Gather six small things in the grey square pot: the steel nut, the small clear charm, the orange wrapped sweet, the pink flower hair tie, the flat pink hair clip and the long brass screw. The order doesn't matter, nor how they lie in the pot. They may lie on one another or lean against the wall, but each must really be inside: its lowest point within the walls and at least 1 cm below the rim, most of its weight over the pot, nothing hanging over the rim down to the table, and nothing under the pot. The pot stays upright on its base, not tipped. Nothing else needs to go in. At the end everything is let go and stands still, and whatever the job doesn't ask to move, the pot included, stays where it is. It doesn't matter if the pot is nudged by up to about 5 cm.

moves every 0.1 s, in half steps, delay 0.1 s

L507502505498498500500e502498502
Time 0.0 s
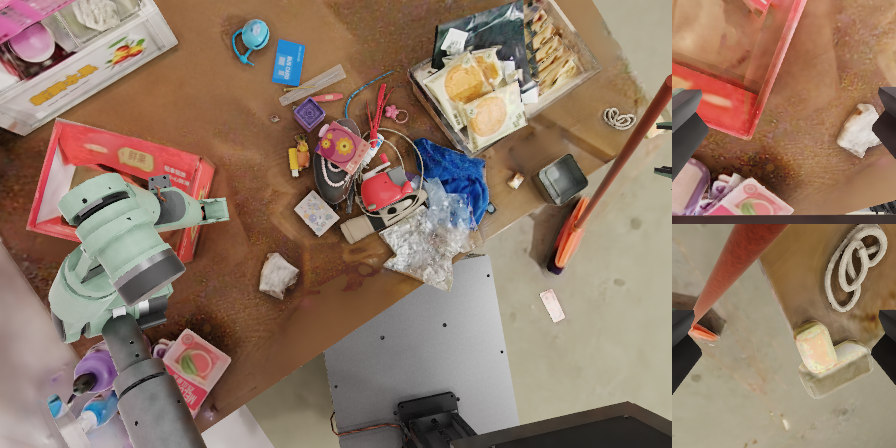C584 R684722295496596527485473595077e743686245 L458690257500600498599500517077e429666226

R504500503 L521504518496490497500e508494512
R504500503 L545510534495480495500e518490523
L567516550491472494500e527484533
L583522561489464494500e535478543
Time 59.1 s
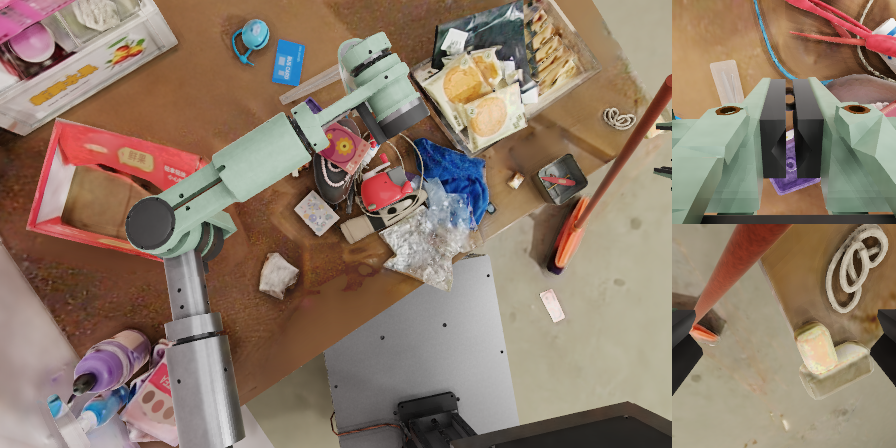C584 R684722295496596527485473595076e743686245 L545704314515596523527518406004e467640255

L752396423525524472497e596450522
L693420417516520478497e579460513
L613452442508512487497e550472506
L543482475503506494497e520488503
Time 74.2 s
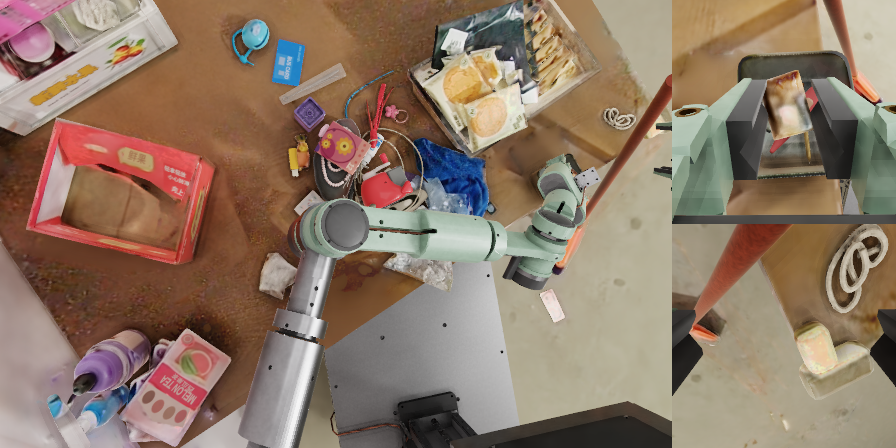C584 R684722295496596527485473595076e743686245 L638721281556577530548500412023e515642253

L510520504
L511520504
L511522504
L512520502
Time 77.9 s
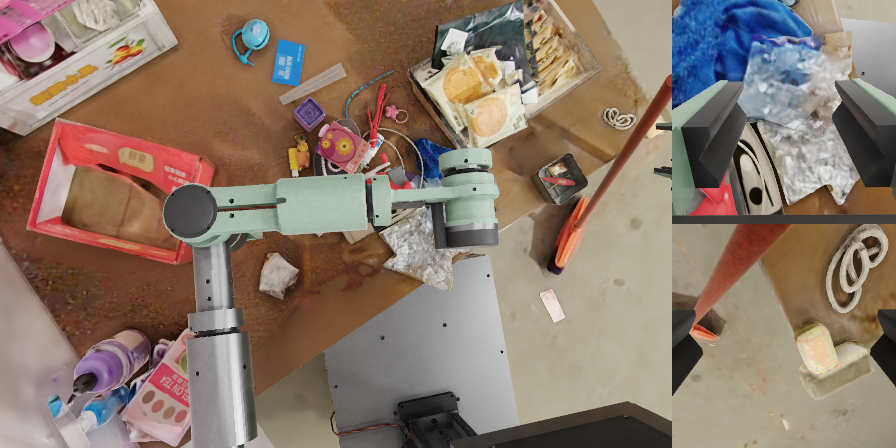C584 R684722295496596527485473595076e743686245 L571702262532594489518482403045e472638257

L479490490e488498498
L496498497
hold
hold
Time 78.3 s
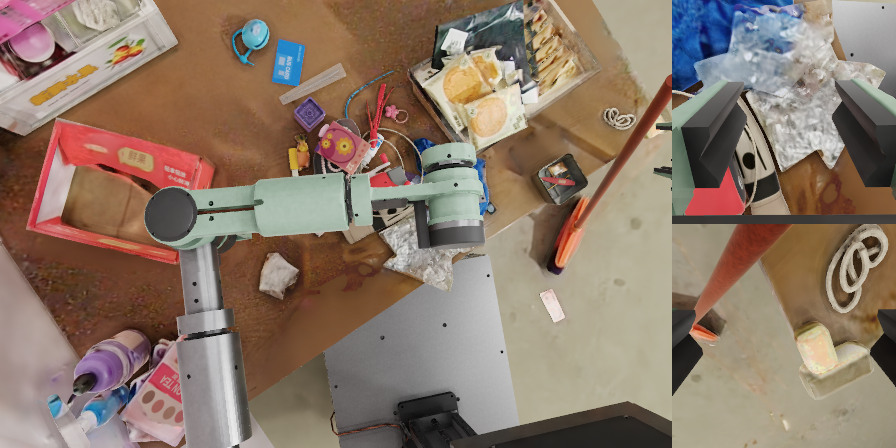C584 R684722295496596527485473595076e743686245 L569701260531594487516482403045e468639256

hold
L501502506e500502500
L504506525499500494500e494508497
L506514550500500488500e485516493
L502522573501500484500e481524491
L492530594503498482500e478530488
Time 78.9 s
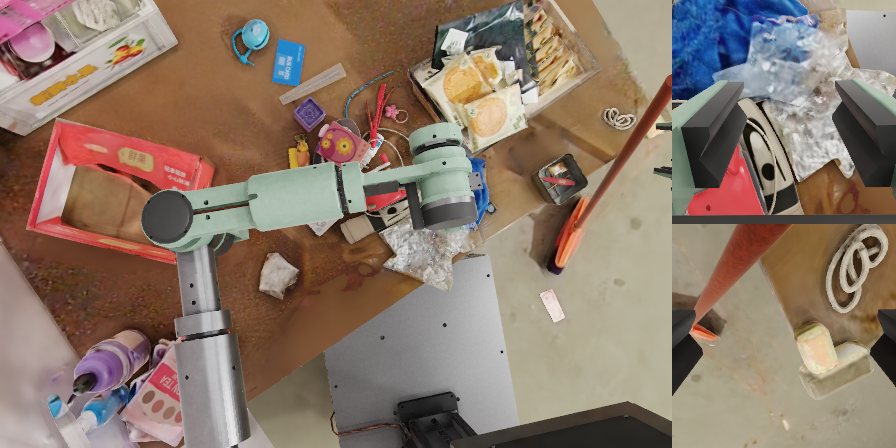C584 R684722295496596527485473595076e743686245 L569704270538591487512481403045e466642255

L482538606505496483500e476532486
L466546616509494483500e474532483
L451552619511492484500e471532481
L438556613512492488500e475532481
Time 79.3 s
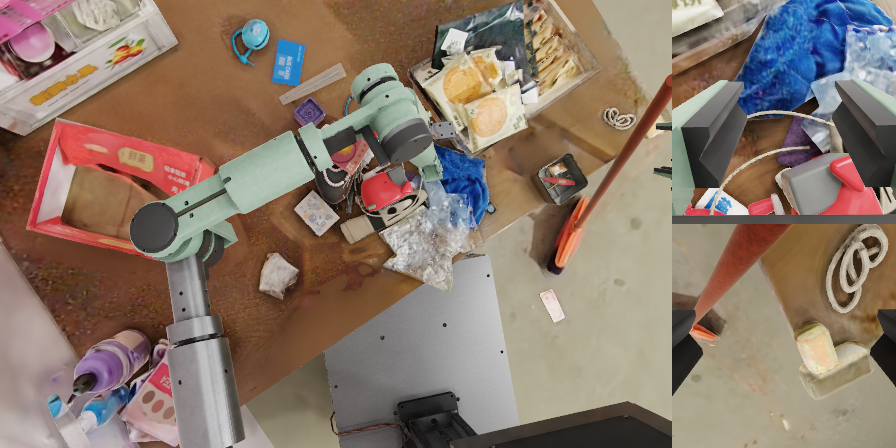C584 R684722295496596527485473595076e743686245 L563713295550586495513486402045e461648252

L430558602514492492500e479528482
L431554584513494494500e480524484
L443542561509496497500e486518487
L466524535504496499500e495508495
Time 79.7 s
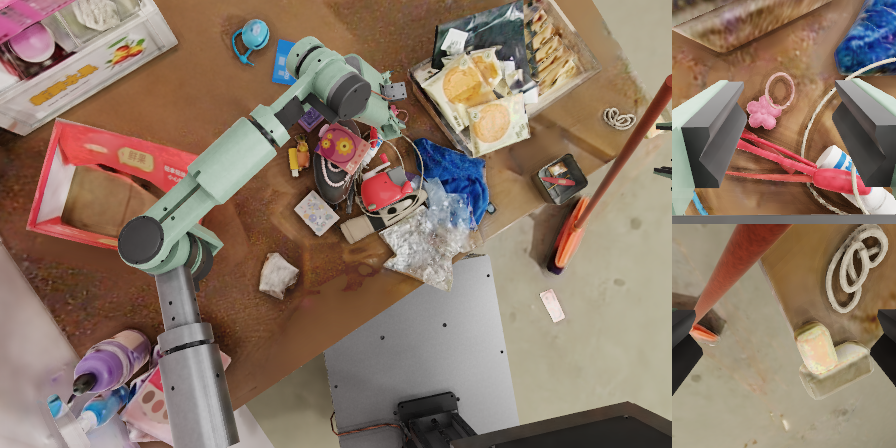C584 R684722295496596527485473595076e743686245 L550723312554584504516494401045e457653249

L488510512e496504497
hold
hold
hold
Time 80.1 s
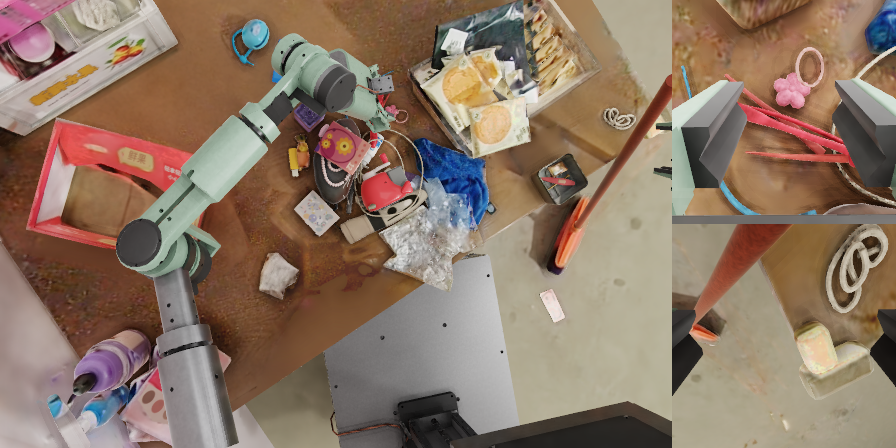C584 R684722295496596527485473595076e743686245 L547725315555584506518495402045e456654248

hold
L504504499502502502495
L509508497504504503495
L509508497504506501500
L509508497504506501500
L504506499
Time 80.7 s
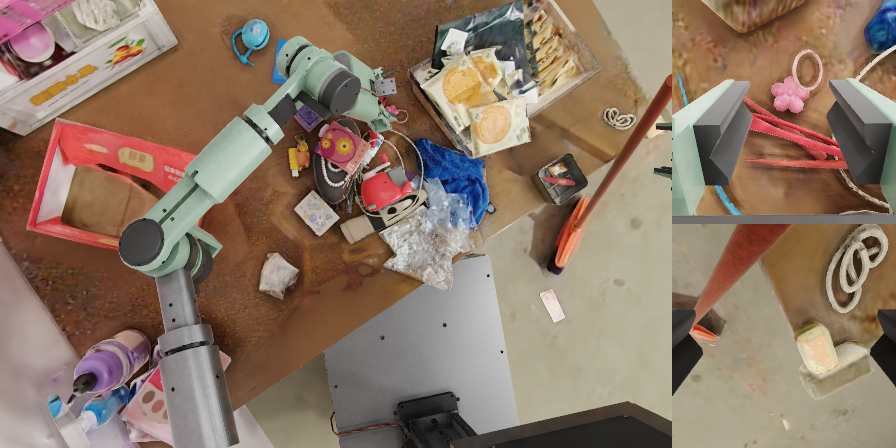C584 R684722295496596527485473595076e743686245 L549726315554584506514498401040e457654248

L502506500
L504508501
L506508499
L504506501
